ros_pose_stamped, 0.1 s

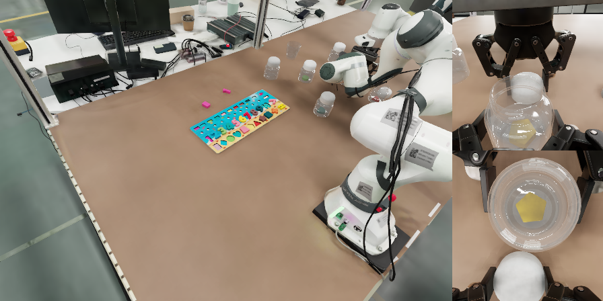R 449 -236 20, 0 0 -100, 98 19 0, 62. L 450 -154 39, 5 -90 -42, -100 -6 0, 77. Camera -45 1146 775, 48 -46 -75, -62 -78 8
right_pose: {position: {x: 0.4491, y: -0.2361, z: 0.0199}, orientation: {x: -0.637, y: -0.771, z: 0.002, w: 0.000}}
right_gripper: {position: 0.0619}
left_pose: {position: {x: 0.4496, y: -0.1543, z: 0.0391}, orientation: {x: 0.614, y: -0.578, z: 0.391, w: 0.369}}
left_gripper: {position: 0.0765}

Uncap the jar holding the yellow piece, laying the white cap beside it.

right_pose: {position: {x: 0.4487, y: -0.2344, z: 0.0171}, orientation: {x: -0.638, y: -0.770, z: 0.002, w: 0.001}}
right_gripper: {position: 0.0878}
left_pose: {position: {x: 0.4477, y: -0.1550, z: 0.0381}, orientation: {x: 0.614, y: -0.579, z: 0.390, w: 0.369}}
left_gripper: {position: 0.0362}
